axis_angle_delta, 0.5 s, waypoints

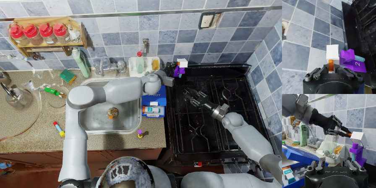R 505 -307 148, 70 70 -11, 71 -71 1, 41. L 673 -261 196, 69 -59 -42, -52 0 -86, 16. Camera 21 -42 1143, 43 1 -90, -3 -100 -2

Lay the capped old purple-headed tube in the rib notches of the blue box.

right position: -5.9 2.2 0.0; rotation: -0.19 0.19 0.96 6.1; gripper: 4.2
left position: -2.8 0.1 -3.4; rotation: -0.43 0.85 0.31 0.7; gripper: 0.0
